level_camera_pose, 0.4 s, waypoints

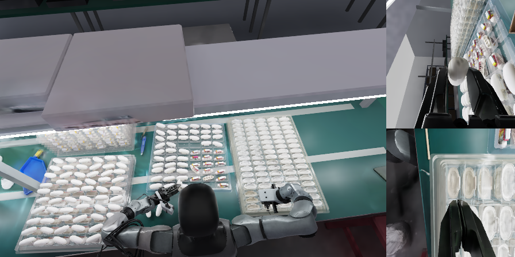R 295 948 247, -43 90 -2, -2 1 100, 0. L -90 932 315, 85 10 51, -5 99 -11, 22. Camera 1079, -2 82 57, 100 3 0
R574737312457590498498501600000 L478733329585510551495599489022

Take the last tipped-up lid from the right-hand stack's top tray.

L476734329585512552493599488016
